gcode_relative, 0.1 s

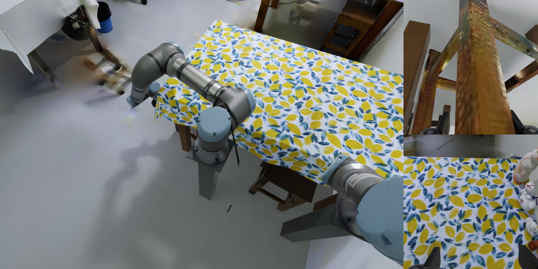R 370 -226 1163, 50 -1 -87, 2 -100 3, 87. L 380 750 300, 18 -68 -71, 97 25 1, 67. Camera -374 164 1557, 44 22 -87, 45 -89 0

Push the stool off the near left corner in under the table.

T1 G91 G1 X0.0 Y0.0 Z0.0 A0.0 B0.0 C0.0 S87.5
T2 G91 G1 X-2.1 Y-2.5 Z0.1 A0.2 B-0.2 C-0.6 S66.3
